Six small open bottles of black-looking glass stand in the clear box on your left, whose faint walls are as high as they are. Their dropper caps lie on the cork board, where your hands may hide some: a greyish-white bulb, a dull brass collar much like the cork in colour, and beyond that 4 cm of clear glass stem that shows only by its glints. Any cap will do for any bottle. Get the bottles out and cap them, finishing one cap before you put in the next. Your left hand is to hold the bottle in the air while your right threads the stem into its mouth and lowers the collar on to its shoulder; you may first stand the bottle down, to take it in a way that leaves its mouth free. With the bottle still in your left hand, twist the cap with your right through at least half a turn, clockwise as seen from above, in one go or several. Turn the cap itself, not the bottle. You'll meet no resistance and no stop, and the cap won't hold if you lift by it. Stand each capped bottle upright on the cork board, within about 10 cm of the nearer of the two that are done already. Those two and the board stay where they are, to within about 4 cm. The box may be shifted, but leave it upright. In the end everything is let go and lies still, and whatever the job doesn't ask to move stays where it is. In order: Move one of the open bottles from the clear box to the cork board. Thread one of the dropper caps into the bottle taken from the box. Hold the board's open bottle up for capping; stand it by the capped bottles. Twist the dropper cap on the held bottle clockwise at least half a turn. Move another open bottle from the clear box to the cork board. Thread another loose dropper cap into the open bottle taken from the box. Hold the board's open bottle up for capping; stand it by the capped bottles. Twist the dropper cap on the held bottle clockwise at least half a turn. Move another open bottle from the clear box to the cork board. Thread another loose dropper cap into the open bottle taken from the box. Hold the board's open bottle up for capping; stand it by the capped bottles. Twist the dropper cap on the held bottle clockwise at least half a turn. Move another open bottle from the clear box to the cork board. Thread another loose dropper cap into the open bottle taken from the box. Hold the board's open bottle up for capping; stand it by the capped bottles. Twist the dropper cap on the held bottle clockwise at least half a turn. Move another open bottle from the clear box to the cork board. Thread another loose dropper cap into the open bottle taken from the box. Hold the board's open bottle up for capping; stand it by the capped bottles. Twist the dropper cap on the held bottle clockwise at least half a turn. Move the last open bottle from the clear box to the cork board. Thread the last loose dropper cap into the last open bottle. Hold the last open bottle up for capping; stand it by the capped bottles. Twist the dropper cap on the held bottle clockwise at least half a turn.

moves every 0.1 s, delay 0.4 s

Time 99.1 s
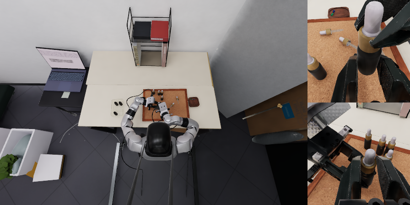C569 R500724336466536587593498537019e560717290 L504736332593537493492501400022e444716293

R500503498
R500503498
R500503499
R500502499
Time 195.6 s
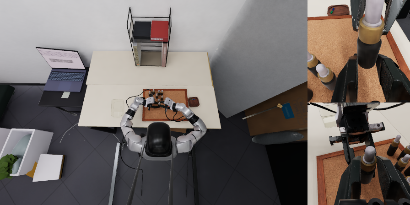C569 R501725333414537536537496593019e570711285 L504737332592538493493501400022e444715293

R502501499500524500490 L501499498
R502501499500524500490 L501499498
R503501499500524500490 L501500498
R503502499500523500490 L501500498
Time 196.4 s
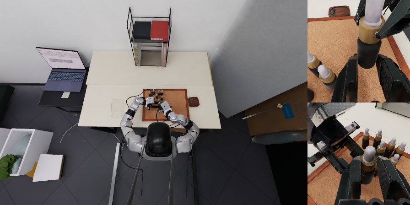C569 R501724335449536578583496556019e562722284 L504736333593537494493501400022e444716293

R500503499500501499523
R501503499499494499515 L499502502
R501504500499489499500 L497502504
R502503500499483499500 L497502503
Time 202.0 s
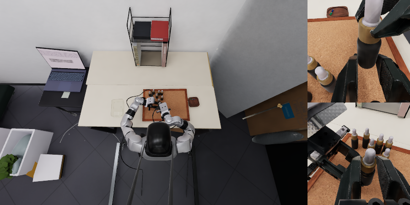C569 R502723335466536587593497537019e556724286 L504736332593537493492501400022e444716294

hold
hold
hold
hold
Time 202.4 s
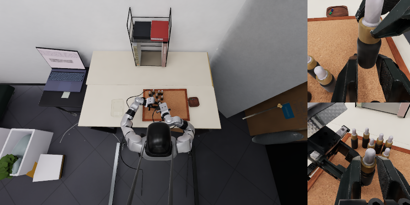C569 R502724335466536587593497537019e556725286 L504736332592537492492500400022e444716294

R500501500499500500523
R500501500499500500523 L500499501
R501499499500500501515
R501496499
R504494492 L499502500498499500490
R506492485 L498502501
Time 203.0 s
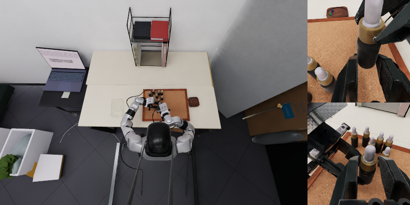C569 R502725334467537587593496537032e556725286 L504736332593537492491501400022e444716294

R512490481501498501500 L492505505499493500490
R516490481501496501500 L487508509499488500490
R524489492502491501500 L481509513499483500490
R527488501502487502500 L479509517499480500490
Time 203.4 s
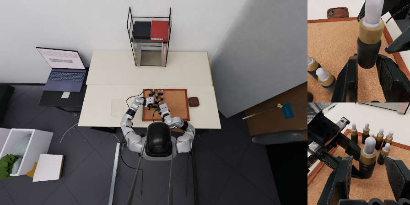C569 R503725332467538586593496537040e557725284 L504736332593537493492501400022e444716293

R532485511503485502525 L476511519499477501490
R531483515504483503525 L475511519500477501490
R533484519504486501514 L474511519500477501490
R532483519505487501500 L474510519500477500490
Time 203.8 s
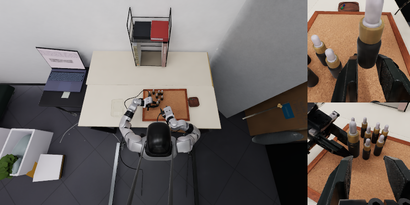C569 R510725327462540583590496543040e566722278 L499739336592537506507499400022e441717290

R523485515505491501500 L479511519499479500490
R517489511504496501500 L484513519499481501490
R508490507504498501500 L497516518500487501490
R505493505503500500500 L506521517500492501490
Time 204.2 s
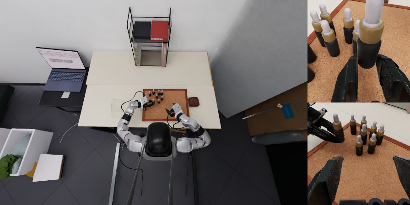C569 R521723330445540573580498561064e577714267 L491744342586539532535499406022e437719285

R503493504503501499500 L511524515500496502490
R503494503 L511524512
R503494503 L507522507
R502494503 L503520503
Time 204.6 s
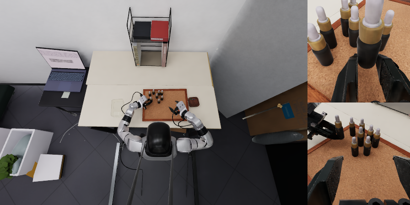C569 R526721332439538570575498566064e579711265 L488747349579538548553497415022e439722284

R501495502 L501515500
R501497501 L500510499
R501498501 L501506499500502502514
L502504498500502502512
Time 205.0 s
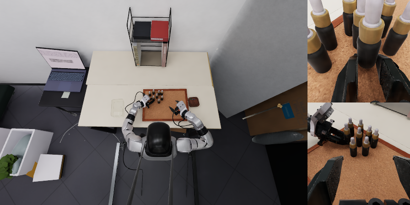C569 R526721332440538571576497565064e579711265 L492754353577538550556497417022e445724287

L500503497500502502509
L498503495
L492499490
L487495486
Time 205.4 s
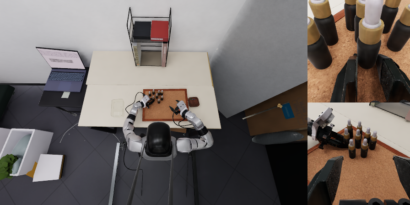C569 R527720333440537571576496565064e579711265 L492756354577539551556497417027e446724287

L483486484
L484478484
L485471484
L488470485
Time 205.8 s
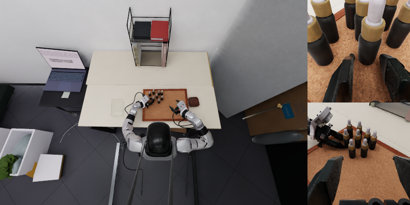C569 R527720333440537571576496565064e579711265 L489756352576540550555499417032e444724286

L493478489
L495481492500500499533
L495483494499500499533
L494484494499500500520
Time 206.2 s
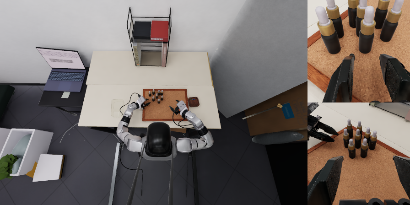C569 R527720333441537572576496565064e579711265 L482748348576541550555500417032e436721281

L495488495
L496490497
L496493497
L496493498
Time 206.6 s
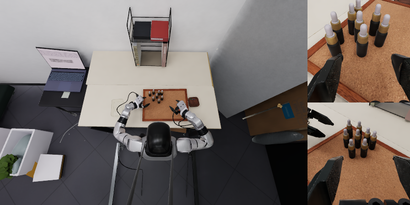C569 R527720333441537572576496565064e579711265 L480740345577540550555499416062e432718279

L496493497
L495494497
L496493498
L496496498
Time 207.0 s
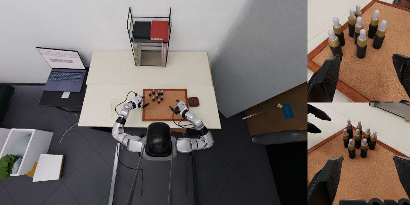C569 R527720333441537572576496565064e579711265 L479736345577540550555498416064e430716279

L497499499
L498500499
L498501499
L498501499
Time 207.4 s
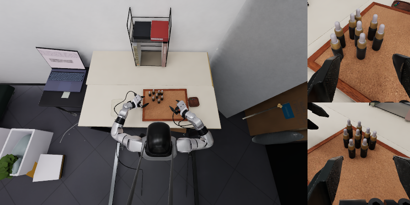C569 R527720333441537572576496565064e579711265 L478734344577540550555498416064e429715278

L498501500
L498502500
L498502500
hold
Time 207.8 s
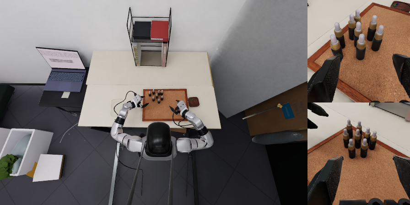C569 R527720333441537572576496565064e579711265 L478733344577540549554498416064e429714278

hold
hold
hold
hold
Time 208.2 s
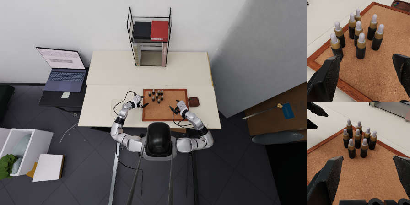C569 R527720333441537572576496565064e579711265 L478733344577540550555498416064e429714278

hold
hold
hold
hold
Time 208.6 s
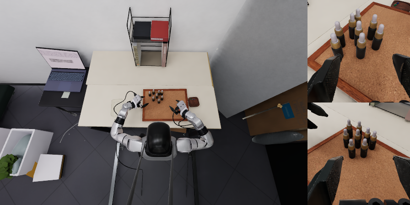C569 R527720333441537572576496565064e579711265 L478733344577540550555498416064e429714278

hold
hold
hold
hold
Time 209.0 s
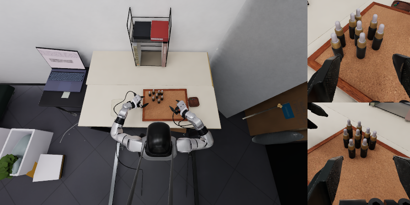C569 R527720333441537572576496565064e579711265 L477733344577540550555498416064e429714278

done
